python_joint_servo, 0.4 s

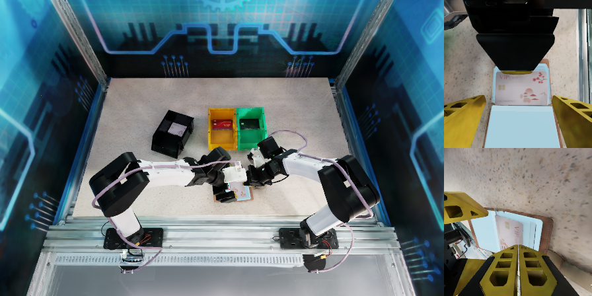R joints 29 89 38 -23 -34 26, 200 -91 29, -6 60 -80, 11 -79 -60, 0. L joints -55 98 49 -8 16 23, 190 -42 41, 8 -59 -81, -99 -13 -1, 91. Camera -172 2 942, 50 0 -87, 0 -100 1
right.servo_j([0.499, 1.552, 0.667, -0.402, -0.588, 0.456])
right.gripper.move(0.000)
left.servo_j([-0.955, 1.710, 0.859, -0.139, 0.278, 0.396])
left.gripper.move(0.091)

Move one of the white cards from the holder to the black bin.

right.servo_j([0.480, 1.576, 0.615, -0.369, -0.591, 0.431])
left.servo_j([-0.955, 1.708, 0.839, -0.133, 0.276, 0.395])
